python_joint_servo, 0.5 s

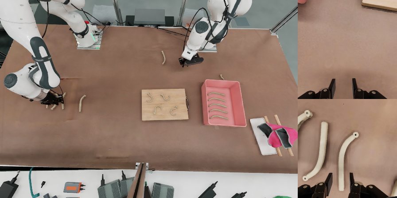R joints 16 30 -25 -119 22 145 137, 579 -615 41, 0 0 -100, -32 95 0, 35. L joints -12 -7 -31 -166 -10 159 -47, 265 307 66, 2 1 -100, 21 -98 -1, 35. Camera 839 27 932, -32 0 -95, -1 100 0
right.servo_j([0.286, 0.519, -0.440, -2.074, 0.390, 2.539, 2.392])
right.gripper.move(0.035)
left.servo_j([-0.209, -0.120, -0.543, -2.894, -0.173, 2.783, -0.822])
left.gripper.move(0.035)

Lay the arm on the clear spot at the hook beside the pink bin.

left.servo_j([-0.282, -0.010, -0.679, -2.798, -0.093, 2.778, -1.139])
left.gripper.move(0.036)
